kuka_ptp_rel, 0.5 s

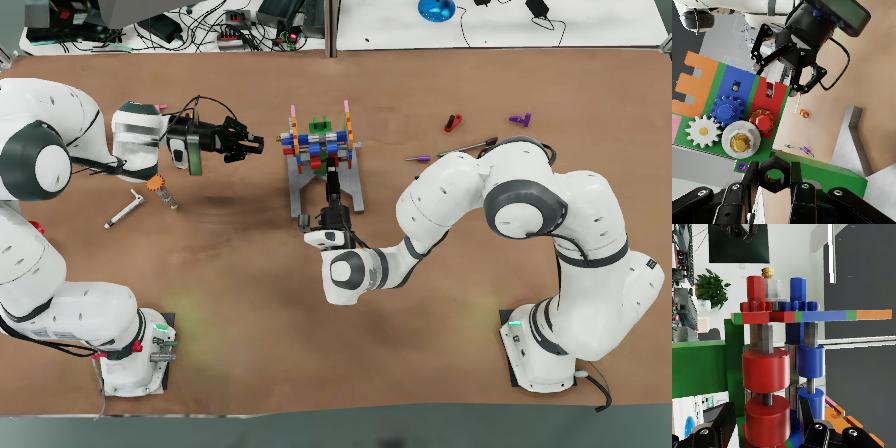R joints 41 45 37 -120 -131 64 57, 389 13 233, 96 9 27, -27 -2 96, 56. L joints -2 15 -8 -134 -87 102 -141, 455 204 223, -10 -98 -17, -32 19 -93, 26. Camera -177 3 1172, 39 0 -92, -1 -100 0

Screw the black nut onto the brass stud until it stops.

R: GRIP(56.1)
L: PTP_REL {A1 -0.29, A2 -0.12, A3 -1.89, A4 -3.01, A5 -8.54, A6 -0.72, A7 -2.98}
L: GRIP(0.0)
